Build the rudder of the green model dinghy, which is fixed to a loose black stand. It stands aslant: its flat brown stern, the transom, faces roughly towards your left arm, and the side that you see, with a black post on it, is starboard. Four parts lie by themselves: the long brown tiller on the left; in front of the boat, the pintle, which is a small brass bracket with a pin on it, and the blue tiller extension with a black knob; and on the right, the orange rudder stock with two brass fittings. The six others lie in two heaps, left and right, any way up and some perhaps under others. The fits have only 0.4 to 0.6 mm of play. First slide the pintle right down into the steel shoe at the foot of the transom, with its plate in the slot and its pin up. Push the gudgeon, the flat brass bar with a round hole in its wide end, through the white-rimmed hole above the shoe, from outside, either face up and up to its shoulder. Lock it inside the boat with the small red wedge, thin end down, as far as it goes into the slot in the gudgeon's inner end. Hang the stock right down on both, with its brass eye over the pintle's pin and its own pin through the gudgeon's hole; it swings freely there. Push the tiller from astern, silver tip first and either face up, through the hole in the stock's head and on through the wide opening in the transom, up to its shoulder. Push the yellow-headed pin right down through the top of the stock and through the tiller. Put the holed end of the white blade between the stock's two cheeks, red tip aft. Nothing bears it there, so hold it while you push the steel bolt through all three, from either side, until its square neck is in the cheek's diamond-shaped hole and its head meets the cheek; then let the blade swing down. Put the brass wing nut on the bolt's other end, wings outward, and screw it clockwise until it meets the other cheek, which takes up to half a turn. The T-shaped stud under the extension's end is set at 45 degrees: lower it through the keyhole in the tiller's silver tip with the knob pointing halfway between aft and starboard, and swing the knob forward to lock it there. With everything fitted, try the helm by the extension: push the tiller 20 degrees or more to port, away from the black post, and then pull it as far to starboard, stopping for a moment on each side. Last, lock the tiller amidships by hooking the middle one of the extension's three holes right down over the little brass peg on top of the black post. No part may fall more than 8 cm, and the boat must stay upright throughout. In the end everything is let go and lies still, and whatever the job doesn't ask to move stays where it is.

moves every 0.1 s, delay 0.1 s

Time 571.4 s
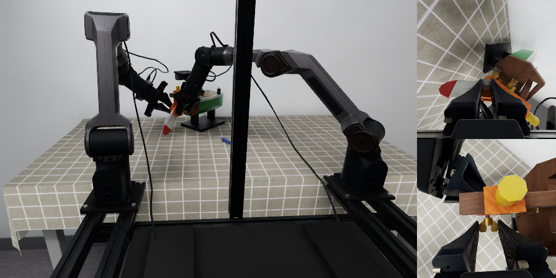C521 R476568489460589522558506581036 L467569497566567535539430559015

R498499498
R498499498
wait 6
R499500500500500500514
R499500500500500500512
R499500500500500501510
hold
R503499502
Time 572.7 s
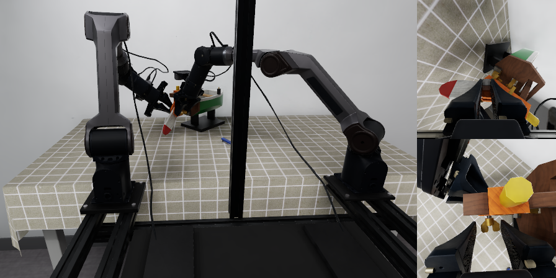C521 R475568489459589522558506581047 L467569497566567535539430559015

R506496502
R508489499
R511483497
R512486497501499499500
R511491497
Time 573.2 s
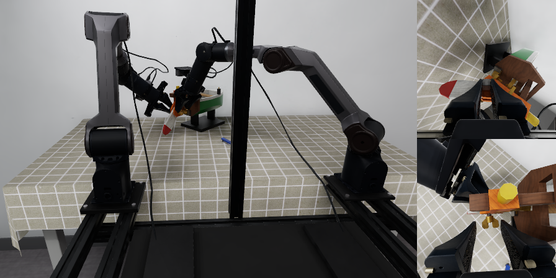C521 R477564488458588523558506582047 L467569497566567535539430559015

R509498497501498498500
R507502497501497498500
R506503498502496499500
R505502499503496499500
R504501499504496499500
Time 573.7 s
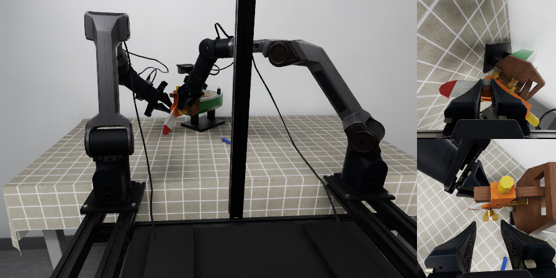C521 R479562486459588523555504583047 L467569497566567535539430559015

R504501499504496499500
R505502499504496499500
R505502499505496499500
R505503499505495500500
R505502499506494500500
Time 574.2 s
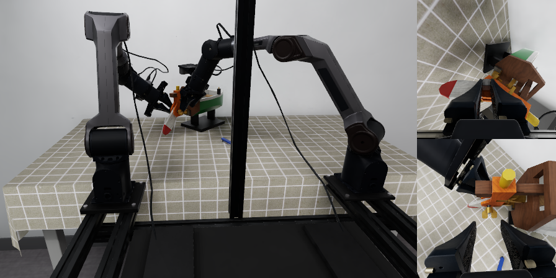C521 R481562485458587525552501586047 L467569497566567535539430559015

R505502498507493500500
R505502498507493500500
R505502498508493500500
R505502498508493500500
R505502498509492500500
